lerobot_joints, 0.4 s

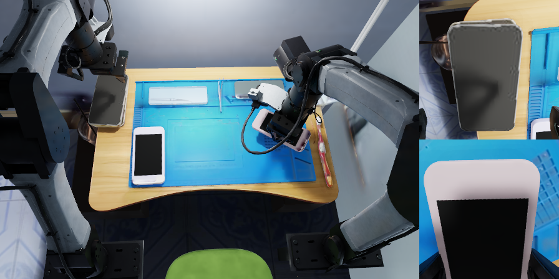R joints 18 99 68 -60 -3 -40, 283 -172 57, -3 5 -100, 84 -54 -5, 64. L joints -1 119 106 -74 0 3, 412 260 102, 4 0 -100, -9 -100 -1, 98. Camera -10 40 723, 37 -5 -93, -4 -100 3
{"right_j1.pos": 17.6, "right_j2.pos": 99.4, "right_j3.pos": 68.5, "right_j4.pos": -60.2, "right_j5.pos": -3.1, "right_j6.pos": -39.5, "right_grip.pos": 66, "left_j1.pos": -1.3, "left_j2.pos": 119.5, "left_j3.pos": 105.7, "left_j4.pos": -74.1, "left_j5.pos": -0.1, "left_j6.pos": 3.5, "left_grip.pos": 100}

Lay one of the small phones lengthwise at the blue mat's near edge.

{"right_j1.pos": 17.4, "right_j2.pos": 92.5, "right_j3.pos": 61.5, "right_j4.pos": -56.8, "right_j5.pos": -1.0, "right_j6.pos": -15.8, "right_grip.pos": 24, "left_j1.pos": -1.3, "left_j2.pos": 119.5, "left_j3.pos": 105.7, "left_j4.pos": -74.1, "left_j5.pos": -0.1, "left_j6.pos": 3.5, "left_grip.pos": 100}
